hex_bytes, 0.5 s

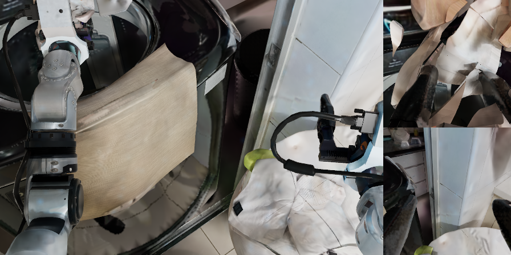R 218 402 285, 9 15 98, 100 -1 -9, 73. L -213 466 533, -8 13 99, 100 -2 8, 41. Camera 1176, 0 84 54, 100 0 0

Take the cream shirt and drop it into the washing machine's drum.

8007FF8008117FE80509E75657B8A095A7787E1FFF
